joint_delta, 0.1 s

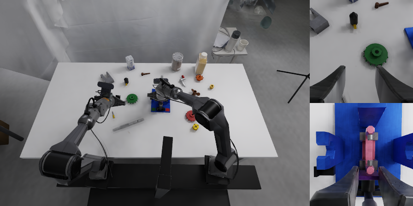R joints 57 122 -91 -16 54 53, 382 -21 72, 33 -1 -95, -5 -100 0, 25. L joints -10 68 -38 -9 16 10, 330 232 173, 73 -16 -67, -22 -98 -1, 35. Camera -173 38 927, 52 -2 -85, -1 -100 2

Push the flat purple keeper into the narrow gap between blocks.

R500508506498490504475 L500500500500500500499
